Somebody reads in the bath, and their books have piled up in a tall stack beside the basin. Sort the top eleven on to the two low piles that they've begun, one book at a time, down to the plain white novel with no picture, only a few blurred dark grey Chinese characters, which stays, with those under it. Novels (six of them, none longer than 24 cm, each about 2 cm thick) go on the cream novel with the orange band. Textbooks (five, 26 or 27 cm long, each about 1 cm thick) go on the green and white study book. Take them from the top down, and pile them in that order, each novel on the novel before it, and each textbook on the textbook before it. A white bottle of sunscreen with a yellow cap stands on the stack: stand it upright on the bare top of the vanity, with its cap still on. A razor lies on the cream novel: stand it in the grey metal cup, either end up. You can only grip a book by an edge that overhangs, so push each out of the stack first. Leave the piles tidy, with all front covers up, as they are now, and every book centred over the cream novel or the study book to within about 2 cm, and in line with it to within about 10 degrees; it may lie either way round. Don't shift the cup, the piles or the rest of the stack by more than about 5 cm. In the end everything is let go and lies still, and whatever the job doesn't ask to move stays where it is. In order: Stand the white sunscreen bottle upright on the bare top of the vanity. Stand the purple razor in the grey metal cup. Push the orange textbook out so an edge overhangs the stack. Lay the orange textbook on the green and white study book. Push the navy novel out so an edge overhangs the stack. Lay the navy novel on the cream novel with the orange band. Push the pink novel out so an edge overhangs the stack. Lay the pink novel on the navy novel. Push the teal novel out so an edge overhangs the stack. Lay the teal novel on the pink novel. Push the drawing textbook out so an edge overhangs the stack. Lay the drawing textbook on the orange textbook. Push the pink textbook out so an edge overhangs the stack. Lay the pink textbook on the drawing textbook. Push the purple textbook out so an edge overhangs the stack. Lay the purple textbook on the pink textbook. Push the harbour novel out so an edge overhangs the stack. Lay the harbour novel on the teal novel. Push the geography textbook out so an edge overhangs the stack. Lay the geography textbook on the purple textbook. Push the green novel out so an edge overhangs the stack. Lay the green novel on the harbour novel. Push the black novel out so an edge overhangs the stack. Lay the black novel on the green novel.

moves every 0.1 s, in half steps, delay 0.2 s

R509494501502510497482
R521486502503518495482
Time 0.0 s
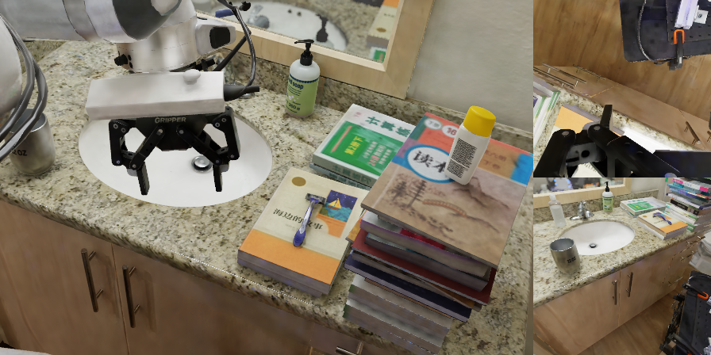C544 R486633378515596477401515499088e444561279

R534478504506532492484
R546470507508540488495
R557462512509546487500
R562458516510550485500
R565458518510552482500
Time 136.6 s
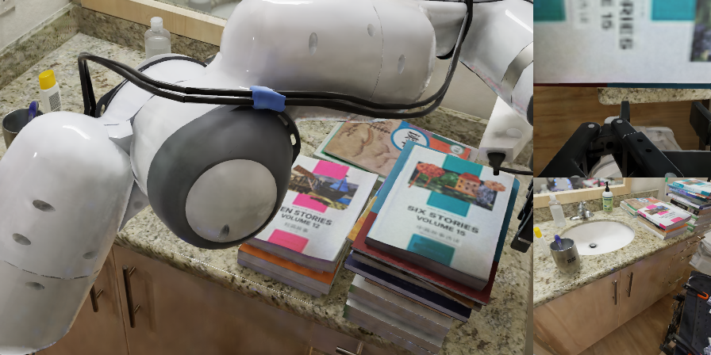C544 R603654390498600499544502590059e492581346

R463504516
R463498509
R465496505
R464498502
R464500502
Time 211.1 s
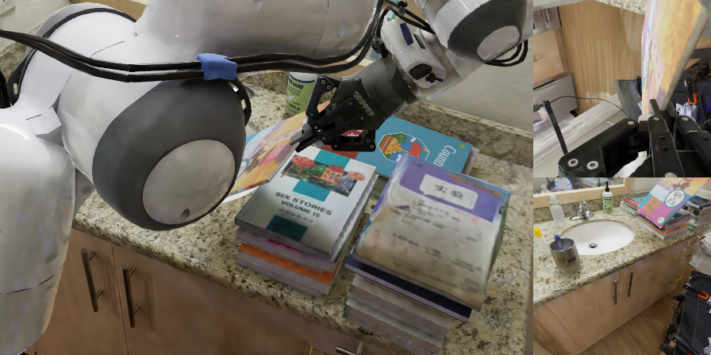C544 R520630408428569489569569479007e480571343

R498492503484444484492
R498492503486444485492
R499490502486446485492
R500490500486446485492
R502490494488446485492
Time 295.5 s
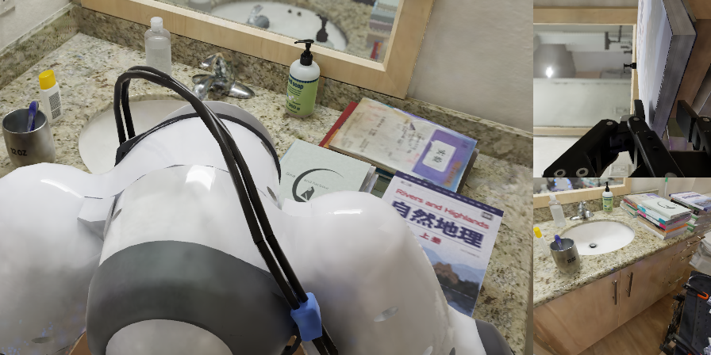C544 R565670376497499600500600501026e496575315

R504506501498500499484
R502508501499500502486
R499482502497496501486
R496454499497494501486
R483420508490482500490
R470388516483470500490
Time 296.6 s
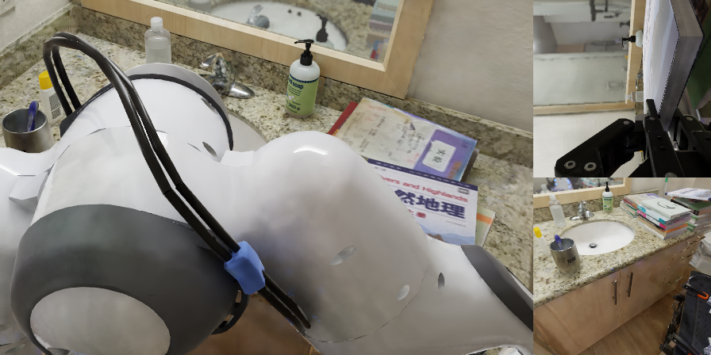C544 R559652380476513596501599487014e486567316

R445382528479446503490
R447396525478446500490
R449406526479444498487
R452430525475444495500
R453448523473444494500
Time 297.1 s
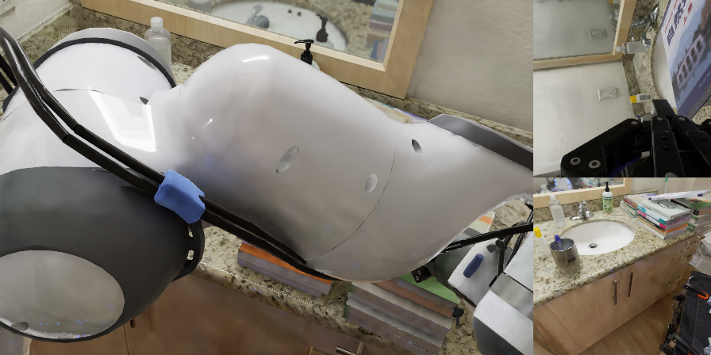C544 R550633387449527582509596474000e479564318

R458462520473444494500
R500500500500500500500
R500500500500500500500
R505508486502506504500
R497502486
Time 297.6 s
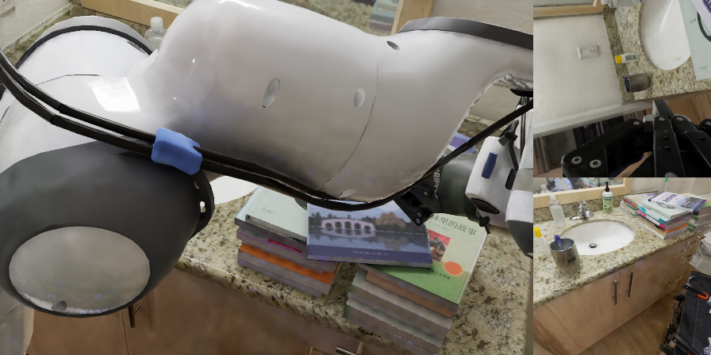C544 R544625393436538567520592467000e479564321

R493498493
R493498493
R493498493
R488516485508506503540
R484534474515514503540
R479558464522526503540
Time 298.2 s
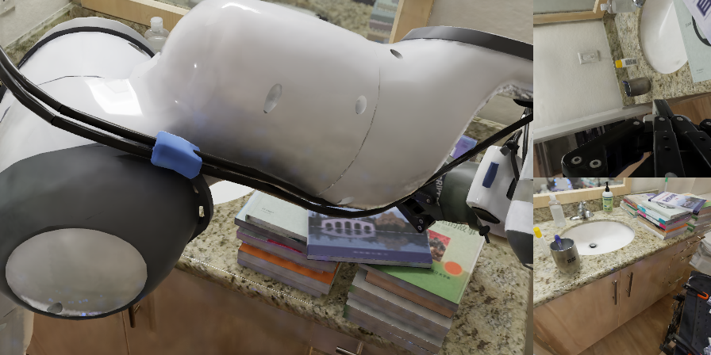C544 R545626392437537568518592467002e478563321

R476572457525534502533
R474562460523532501524
R469562460525532502514
R470562463526534501500
R473554469522530500500
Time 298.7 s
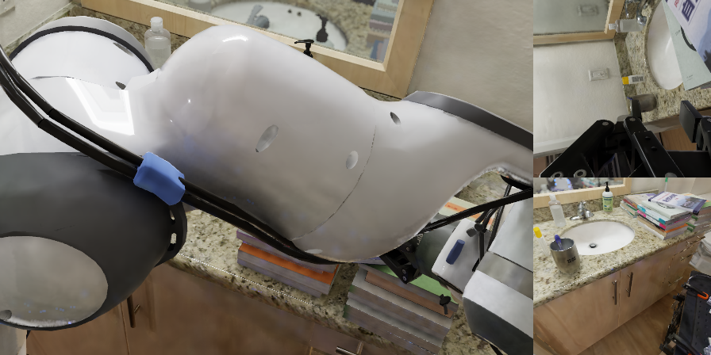C544 R543638385448526582511597476046e476562318

R473562472522532500500
R475568473523534501500
R477562477522530500500
R479572488520530499500
R487580501520528499500
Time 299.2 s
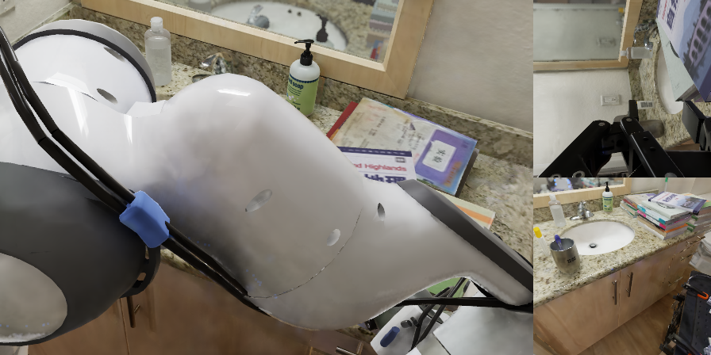C544 R539651379466513593505599488046e476562316

R490582510517524500500
R491580528514520500500
R495572540513516499500
R497556544508510498500
R495538550504504498500
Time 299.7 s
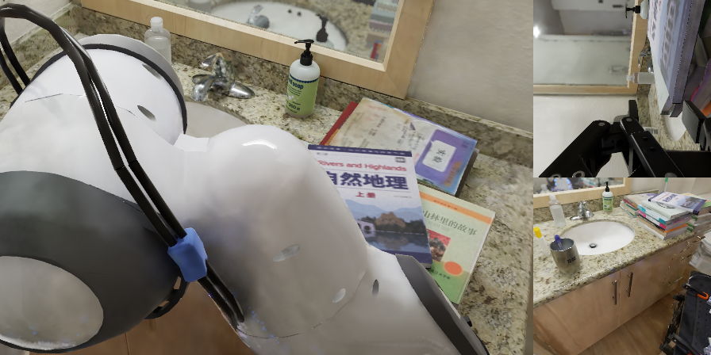C544 R536664381481502598503600499046e480564317

R496522548
R496510545
R497504537
R497504529
R496504527
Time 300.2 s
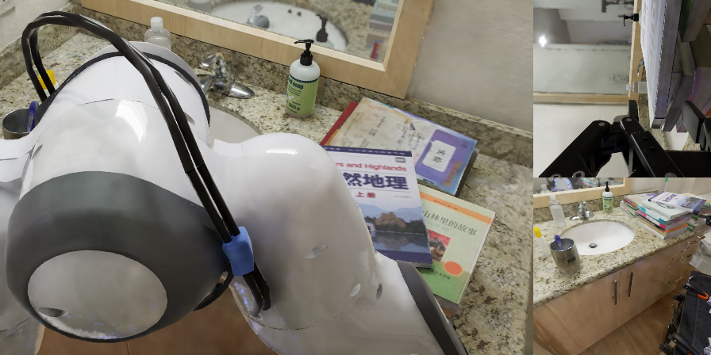C544 R535669388483500599502600500046e484566320

R498504525
R495504525
R495504525
R495502525
R497502519
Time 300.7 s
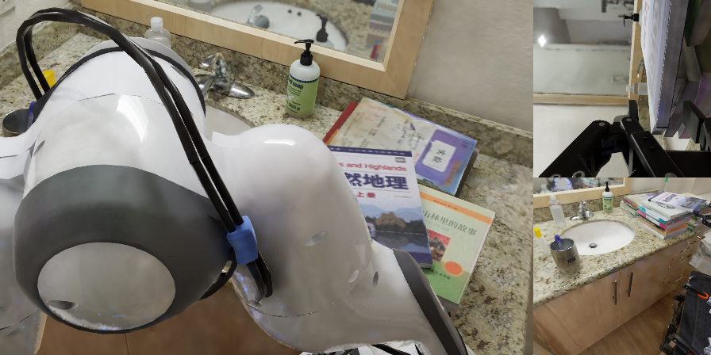C544 R535669392483500599502600500046e484566321

R497502515
R498502511
R497502508
R498502506
R498502506
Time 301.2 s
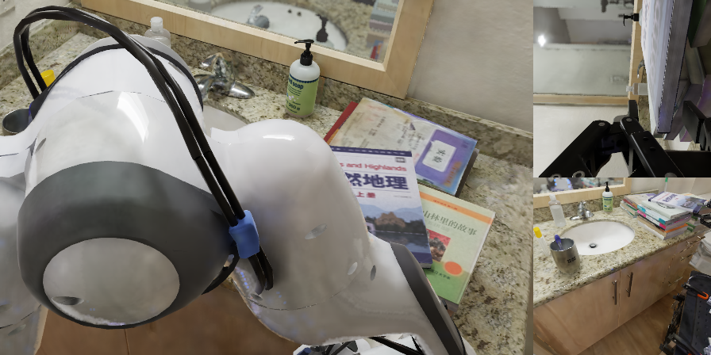C544 R535669393483500599503600500046e484566322

R498502506
R498500506
hold
hold
hold
hold
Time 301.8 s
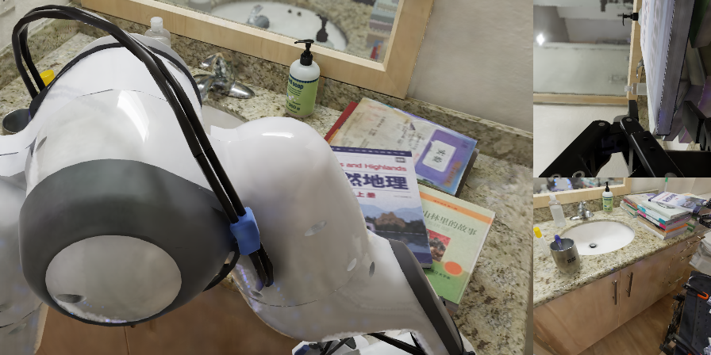C544 R534669395483500599504600500046e484566322

hold
R501500498500502500460
R501500498500502500460
R499498497502502501460
R498498499502500501467
R498498499500500500477
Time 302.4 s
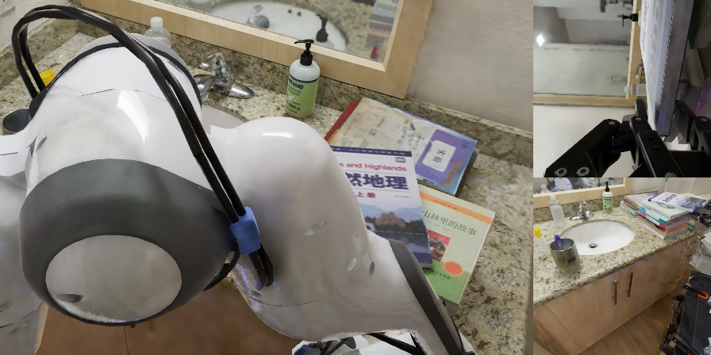C544 R535669395484500599504600500022e484566322

R498498499500500500486
R498498499500500500486
R498498499500500500486
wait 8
R492498483
R484498467
R478498454
R474496449
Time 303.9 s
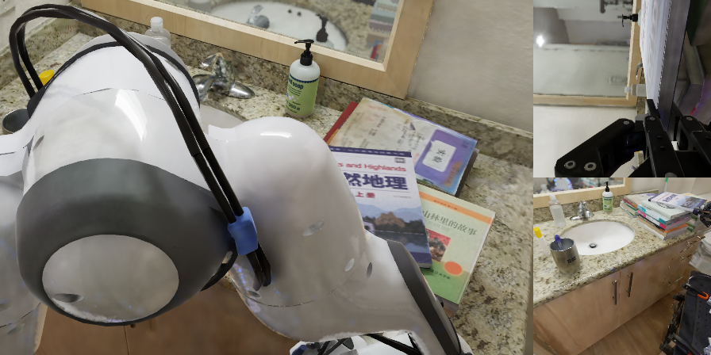C544 R534669394484501599503600500014e483566321

R476494450
R480492462
R483492469
R485492473
R485492473506496499490
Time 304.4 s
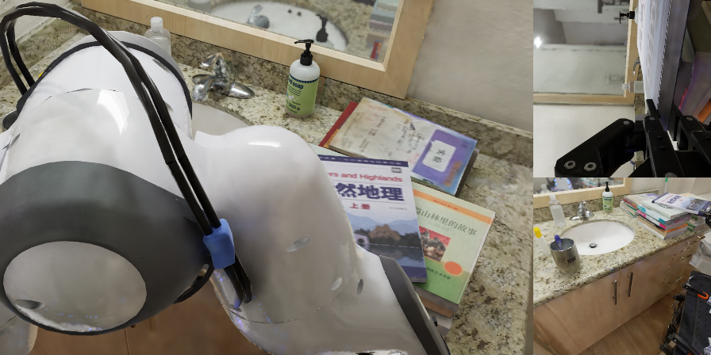C544 R531670387485502599503600498014e481565319

R485492473506496499490
R485492473506496499490
R486492474
R489492478
R491492482
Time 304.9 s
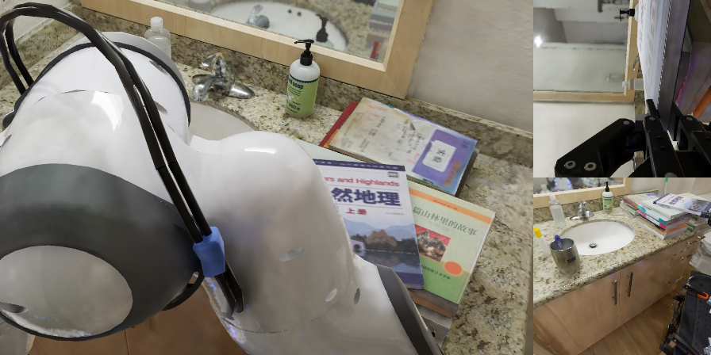C544 R529670384485502599504600499014e480564318

R493492486
R493492488
R496492492
R498492496
R500494500
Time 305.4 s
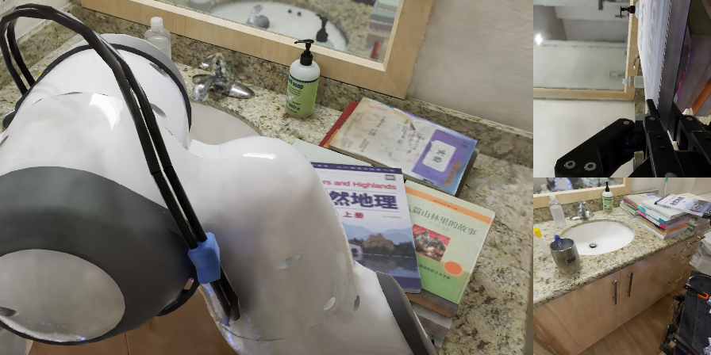C544 R528670382484502599504600499014e480564317

R501494503
R502496504
R503498502
R503500502
R503502502
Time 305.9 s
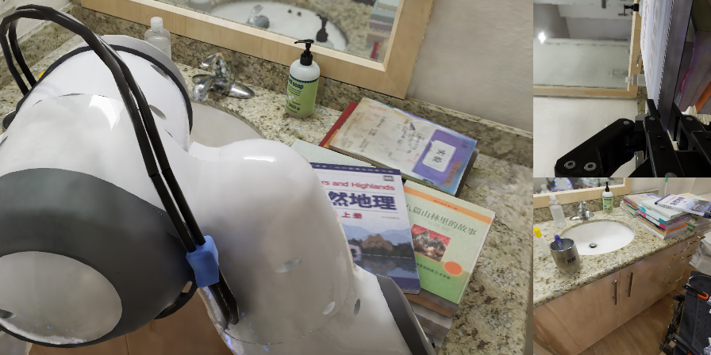C544 R527669382483500599504600501014e480564317

R504502501
R504502501
R504502501499500502532
R504502501499500502532
R504502501499500502532
R504506501497500501523
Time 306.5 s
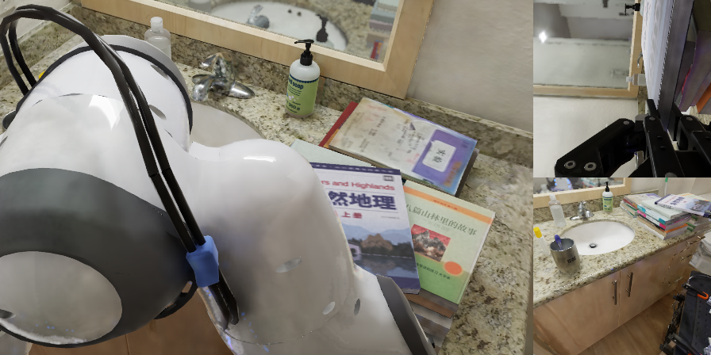C544 R527668382483499599504600501022e480564317

R504508501497502501513
R503510499
R500510500
R500510500
R502510501
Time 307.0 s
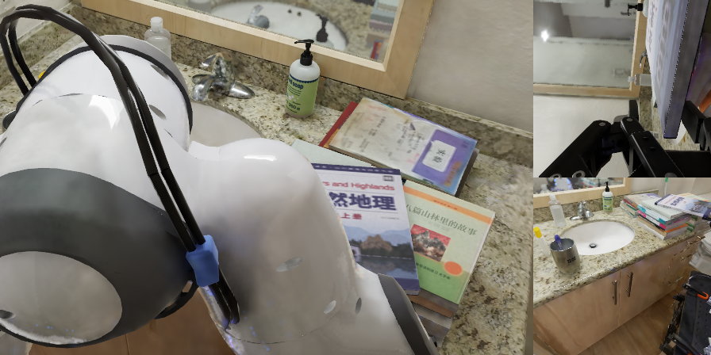C544 R528668382483499599504600502046e481564317

R502510501
R502506501
R502504501
hold
hold
hold
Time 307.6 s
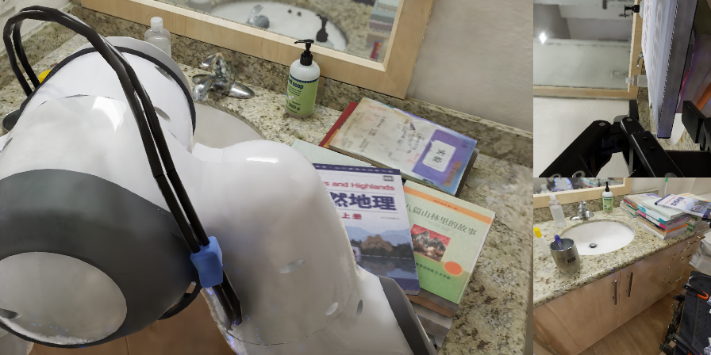C544 R528669382484500599504600501046e481564317

R513498499499492502500
R528500497499484502500
R551500496500474500500
R564500495500466500500
R552502494500468500500
R548508497502470501500
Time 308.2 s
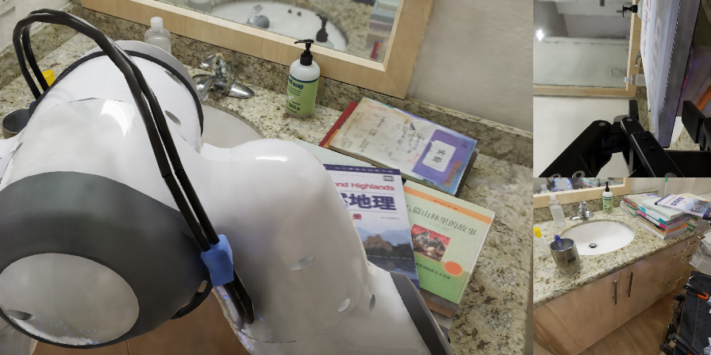C544 R534668382479501598504600499046e484566318

R538508497502472501500
R534506499502472504500
R529504500502474504500
R522502500503478502500
R517502497502480501500
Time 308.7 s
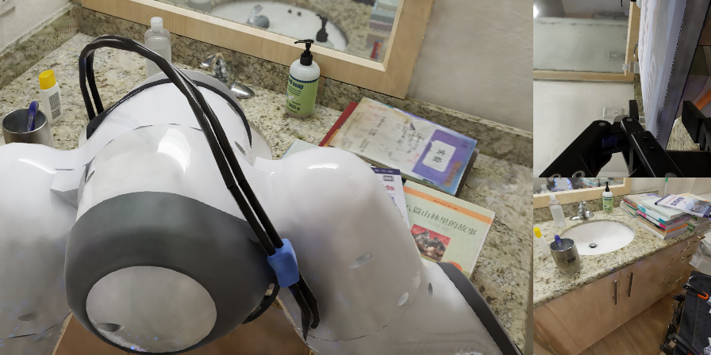C544 R543669382467502594505600499046e492572320

R512500496502482501500
R513498495502482501500
R514496497503482502500
R512496496503482502500
R508498496502484504500
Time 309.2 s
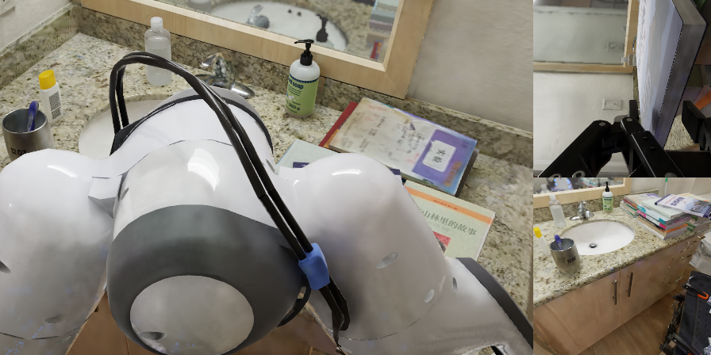C544 R546669383461503592505600499046e497576322

R502500494502486504500
R497498491503490502500
R494498491503490502500
R494496491503490502500
R494494491503490502500
